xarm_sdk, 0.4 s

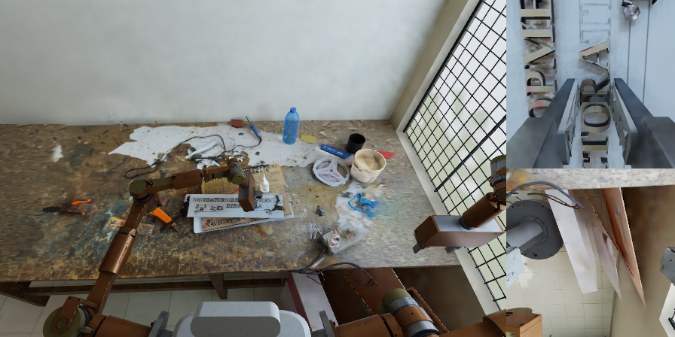R 196 -532 333, -1 2 -100, -1 -100 -2, 84. L 523 -28 38, -4 -27 -96, -100 3 4, 16. Camera -85 -40 1053, 63 1 -78, 0 -100 -2
right.set_servo_cartesian([196.0, -531.7, 332.9, -178.9, 0.8, -0.5])
right.set_gripper_position(846)
left.set_servo_cartesian([522.8, -28.1, 38.0, 177.8, -15.9, -91.0])
left.set_gripper_position(166)

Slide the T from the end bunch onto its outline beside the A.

right.set_servo_cartesian([196.1, -531.6, 333.1, -178.9, 0.8, -0.5])
left.set_servo_cartesian([523.2, -27.2, 42.1, 177.8, -15.9, -91.0])
left.set_gripper_position(240)
